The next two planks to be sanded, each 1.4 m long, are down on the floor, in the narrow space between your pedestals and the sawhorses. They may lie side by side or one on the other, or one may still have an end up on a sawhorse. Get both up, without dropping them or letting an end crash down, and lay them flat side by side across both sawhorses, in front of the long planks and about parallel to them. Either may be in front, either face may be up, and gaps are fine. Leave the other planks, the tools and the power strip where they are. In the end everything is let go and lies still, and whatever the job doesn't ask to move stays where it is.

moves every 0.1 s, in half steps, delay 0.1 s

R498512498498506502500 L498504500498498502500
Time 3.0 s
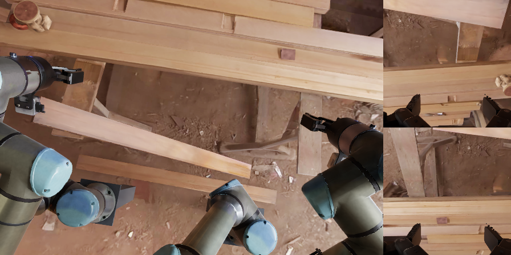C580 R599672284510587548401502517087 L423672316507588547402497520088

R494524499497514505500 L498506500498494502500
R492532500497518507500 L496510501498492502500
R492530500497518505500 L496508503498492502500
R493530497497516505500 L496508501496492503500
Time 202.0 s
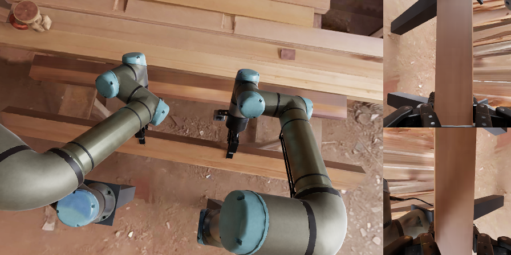C580 R551750265492568427514573566047 L468753279505566425486426434047

R501502524 L501504524
R503502524 L503504524
R503504522498498500490 L503506522
R501504516 L501506516
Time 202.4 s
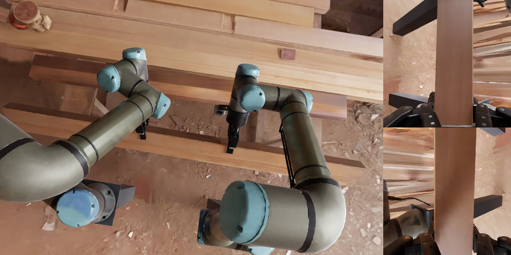C580 R551750270492567426514574566047 L469754284506566425487426434047

R501506512 L501508512
R500506510 L501508512
R501508512 L501510514
R500504510 L500508510
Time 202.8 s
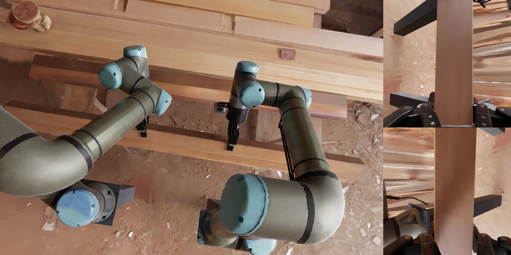C580 R552751273492567426514574566047 L469755286506566425487426434047

R501506506 L500508508
R501506506 L502510508
R501510506 L502512508
R501508506 L502510508
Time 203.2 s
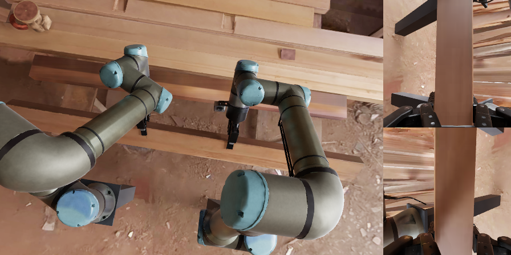C580 R552753274493567426514574566047 L470756287506566425487426434047

R499506504 L499508506
R499506504 L499508506
R499506504 L499508504
R501506504 L501508504
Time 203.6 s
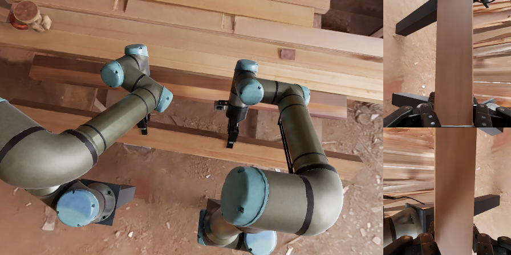C580 R552754275493567426514574566047 L470757288506566425487426434047

R501506504 L501508504
R500506502 L501508504
R500506502 L499508504
R500504502 L498506502
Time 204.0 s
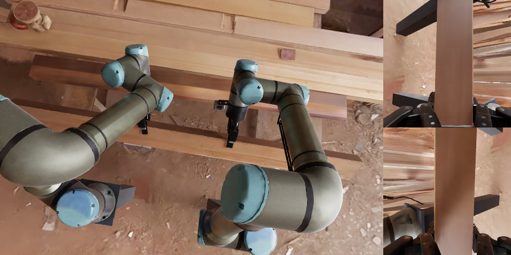C580 R552755275493567426514574566047 L470759289506566425487426434047

R500504502 L498506502
R500504502 L500506502
R500504502 L500508502
R500504502 L501506504
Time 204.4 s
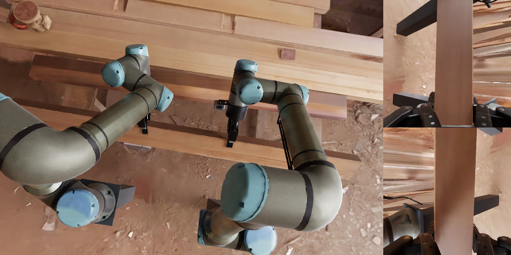C580 R552756276493567426514574566047 L470759289506566425487426434047

R500504502 L499506504
R498504502 L499506504
R498504502 L498508502
R500504502 L500506502
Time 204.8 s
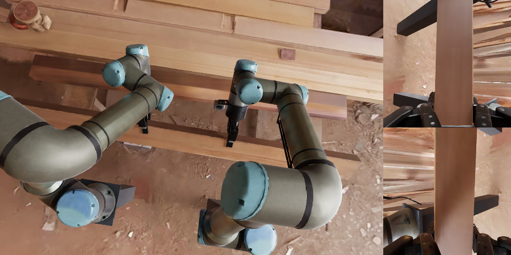C580 R552756276492567426514574566047 L470760290506566425487426434047

L500504500
hold
hold
hold
R500502498500500502540 L499506496500500500540
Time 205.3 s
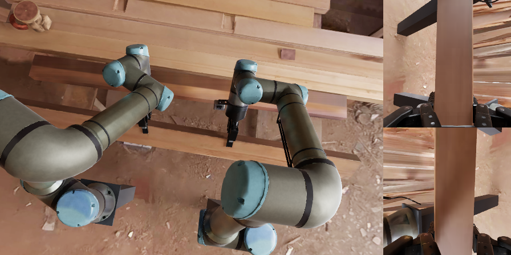C580 R552757276493567426514574566047 L470760290506566425487426434047

R499506494500500502540 L499508494500500500540
R498508490500500500540 L498510490498500500540
R498510488500500500534 L498510488498500500531
R498510488502500500521 L497514486500500500518
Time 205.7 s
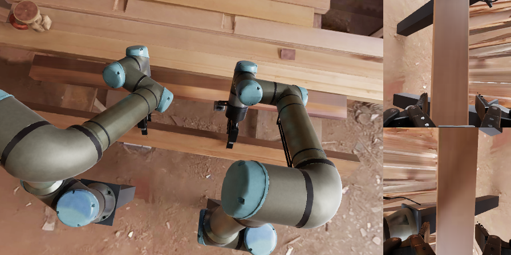C580 R552758275492567426514574566079 L470762288506565424487425435083

R497512484500500500508 L497516486
R499516496 L497518495
R501520506 L499520506
R503524514 L501524512
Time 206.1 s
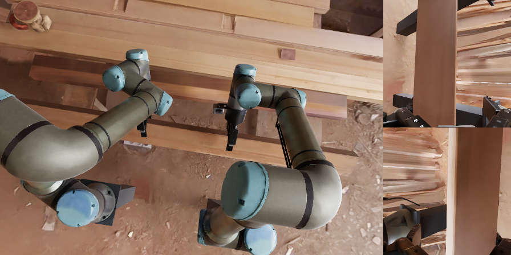C580 R552761274492567426514574565087 L470765287507565425487426434088

R503524514 L501524514
R503524514 L501524514
R503524514 L501524514
R505524513 L503524514
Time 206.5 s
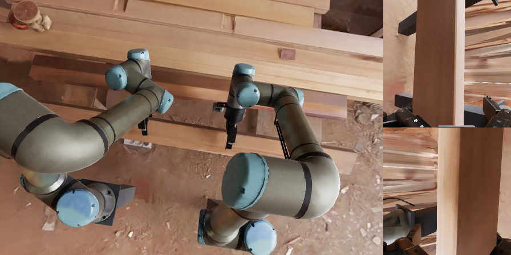C580 R553765276492567426514574566087 L471769290507565425487426434088

R505524513 L503524514
R504516509 L502516510
R502514508 L500514508
R502514508 L500514508
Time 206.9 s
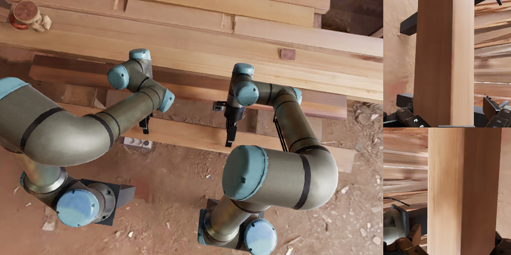C580 R553768278492567426514574565087 L471772292506565425487426434088

R502516508 L500516510
R501512506 L500512508
R501510504 L501510506
R501510504 L501510504
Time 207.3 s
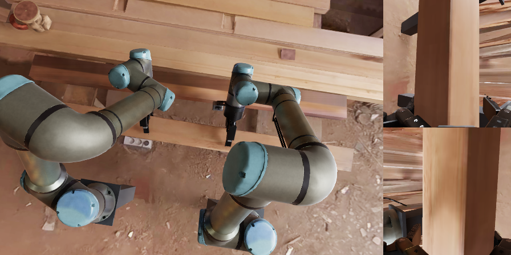C580 R553770279492567426514574565087 L471774293506565425487426434088

R501510506 L501510506
R502508508 L499508506
R502506510 L500506510
R502504510 L500504510
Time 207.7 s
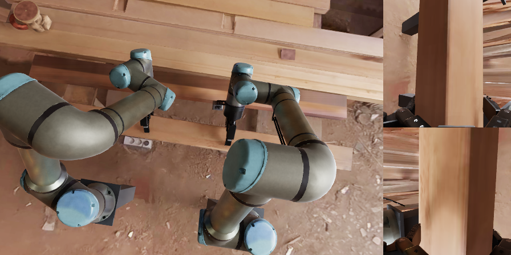C580 R554772280492567426514574566087 L471775294507565425487426434088

R503498514 L501498514
R503490516 L501490516
R502482520 L501482522
R502480520 L501480522
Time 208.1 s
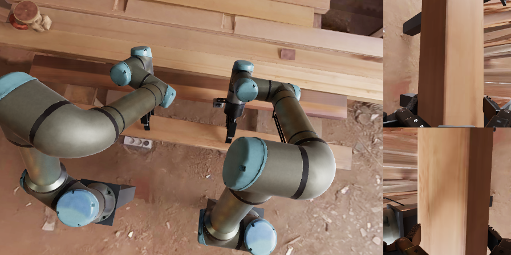C580 R554770283492567426514574566087 L472775296507566425487426434088

R500500500 L500500500
R500500500 L500500500
L497522478
R501494504 L497514484
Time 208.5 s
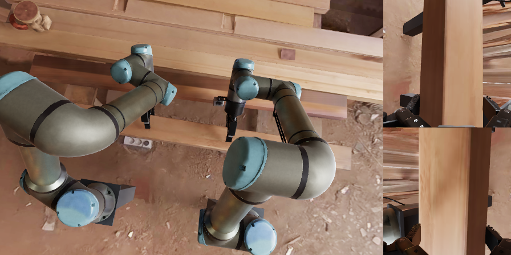C580 R554769284492567426514574566087 L472775296507565425487426434088

R498508492 L499506494
R498508492
R499506496
hold
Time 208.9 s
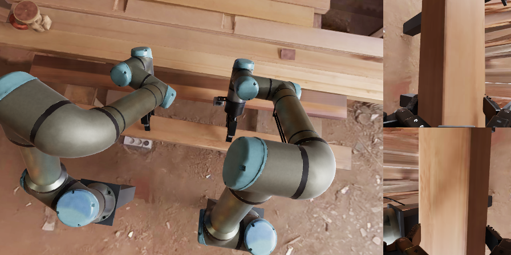C580 R554770283492567426514574566087 L472775295507566425487426434088

hold
L498502502
R500502502 L499504506
R501502506 L501504512
R502502508 L503502514
R502500510 L503498516
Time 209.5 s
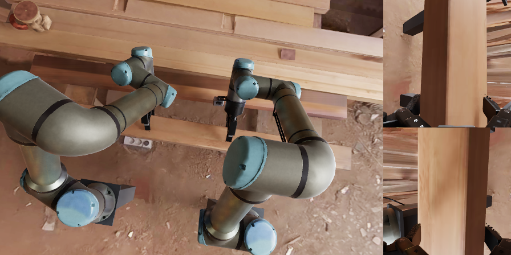C580 R554770284492567426514574566087 L472776297506565425487426435088

R502498510 L501496514
R502492510 L501490516
R502488508 L501484516
R502480508 L503476514
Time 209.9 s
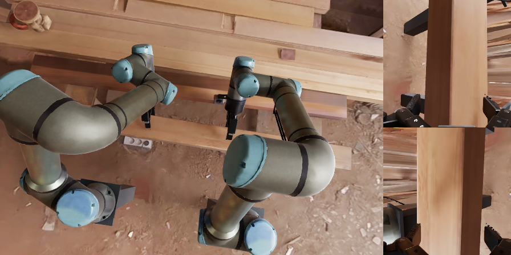C580 R555769286492567426514574565087 L473775299506565424487425435088

R501472506 L501470512
R501472506 L502472508
R501472504 L502470508
R501472504 L501470506
